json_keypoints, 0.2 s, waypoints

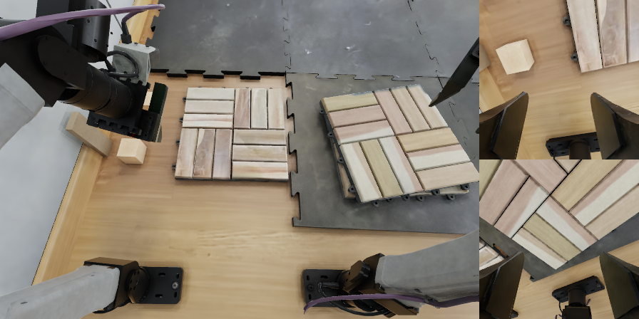R 309 -400 217, 26 -9 -96, -59 -80 -9, 87. L 288 208 175, 38 -7 -92, -26 -96 -4, 71. Camera 58 3 560, 40 1 -92, 1 -100 -1
{"right": {"points": [277.5, -389.5, 332.2, 340.6, -357.3, 221.5, 277.4, -443.1, 212.2]}, "left": {"points": [242.1, 216.1, 285.2, 276.1, 163.9, 172.9, 300.0, 252.0, 176.3]}}

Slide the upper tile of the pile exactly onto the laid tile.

{"right": {"points": [294.6, -418.3, 315.7, 360.4, -398.9, 203.7, 282.3, -471.6, 196.3]}, "left": {"points": [239.1, 211.4, 289.6, 275.9, 154.8, 180.3, 299.7, 243.7, 181.0]}}
